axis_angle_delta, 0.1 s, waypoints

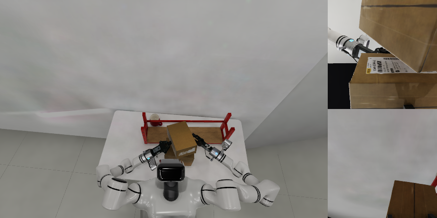R 355 -148 300, 60 79 7, 8 2 -100, 62. L 317 -6 296, 38 -86 35, 92 32 -20, 0. Camera -113 19 1331, 55 2 -83, 1 -100 -1

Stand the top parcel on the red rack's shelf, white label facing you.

right position: 0.7 1.7 1.8; rotation: -0.32 0.94 0.12 4.1
left position: 1.5 0.5 1.8; rotation: -0.84 0.54 -0.09 5.5
